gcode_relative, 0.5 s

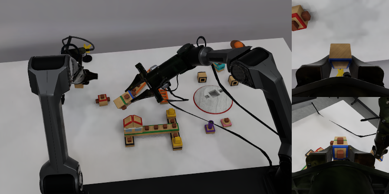R 333 106 172, -18 84 -51, 78 44 44, 31. L 503 288 101, 61 -1 -79, 10 99 6, 31. Camera -489 151 1047, 68 -7 -73, -11 -99 0

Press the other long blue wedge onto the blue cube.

T1 G91 G1 X0.0 Y0.0 Z0.0 A0.0 B0.0 C0.0 S0.0
T2 G91 G1 X-41.6 Y-27.8 Z37.2 A4.4 B-8.5 C-18.3 S0.0
